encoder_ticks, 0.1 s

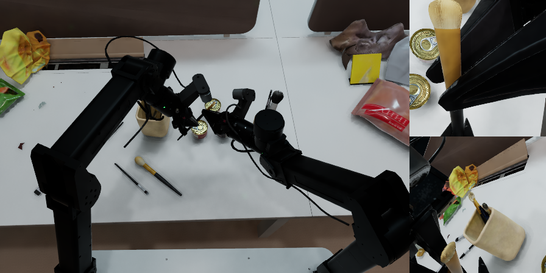R joints 29 97 50 39 -22 45, 395 -3 188, 60 79 -14, 44 -47 -77, 19. L joints -24 121 115 -70 33 41, 379 31 164, -7 -59 -81, -93 -26 27, 6. Camera -10 7 849, 45 0 -89, -1 -100 0
2381,3156,2618,2492,1796,2557,19,1771,3422,3357,1247,2418,2519,6

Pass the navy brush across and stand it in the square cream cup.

2384,3155,2623,2498,1804,2555,0,1771,3423,3357,1248,2418,2520,0
